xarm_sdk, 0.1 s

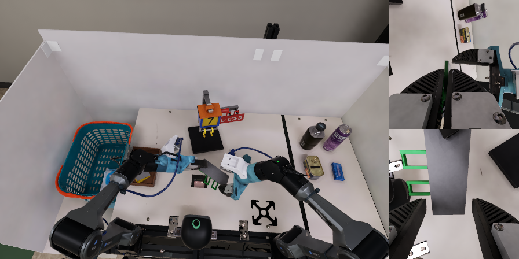R 190 -61 166, 17 49 -85, 95 -32 1, 65. L 219 25 205, 23 -86 -46, -16 -50 85, 5. Camera -142 44 952, 57 2 -82, 6 -100 1
right.set_servo_cartesian([190.1, -60.7, 166.5, 179.3, -31.3, 71.7])
right.set_gripper_position(569)
left.set_servo_cartesian([219.2, 25.4, 205.3, 118.3, -14.8, 7.5])
left.set_gripper_position(44)

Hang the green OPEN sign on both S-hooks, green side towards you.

right.set_servo_cartesian([189.4, -62.0, 168.4, 179.3, -31.0, 71.7])
right.set_gripper_position(580)
left.set_servo_cartesian([219.4, 26.3, 205.5, 118.0, -14.9, 7.7])
left.set_gripper_position(0)
